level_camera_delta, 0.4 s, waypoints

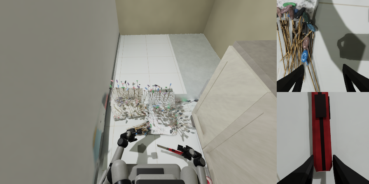R 369 1264 333, -36 92 18, 36 -5 93, 29. L -43 1185 462, 46 87 20, 18 13 -97, 60. Camera 1329, -1 77 64, 100 2 0

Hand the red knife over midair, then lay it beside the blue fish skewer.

R371465544518480511471 L576447440516536489501
